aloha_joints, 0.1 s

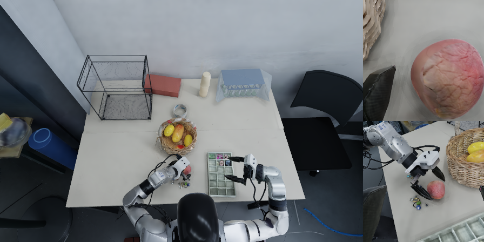R joints -16 -67 -31 -13 60 55 73, 240 -162 238, 30 92 -26, 90 -36 -25, 82. L joints -54 44 -44 -12 -60 59 2, 299 11 35, 38 -54 -75, -81 -58 1, 80. Camera 23 56 1056, 48 -3 -88, -4 -100 1
[-0.950, 0.761, -0.762, -0.210, -1.048, 1.027, 0.027, 0.99, -0.277, -1.172, -0.544, -0.221, 1.042, 0.959, 1.279, 1.00]

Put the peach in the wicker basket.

[-0.950, 0.759, -0.761, -0.218, -1.049, 1.030, 0.033, 0.95, -0.277, -1.172, -0.544, -0.221, 1.042, 0.959, 1.279, 1.00]
